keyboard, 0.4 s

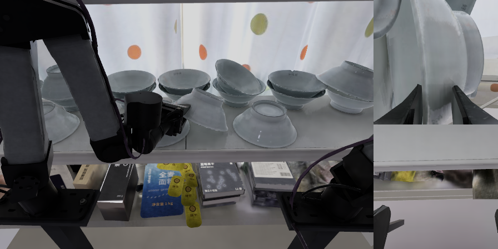R 589 179 332, 4 55 84, 100 -3 -3, 87. L -9 304 488, 30 11 95, 15 -99 7, 23. Camera 408, -1 59 81, 100 1 0

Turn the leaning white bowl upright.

L> d5 r41 w1 i2 e7 l6 x23
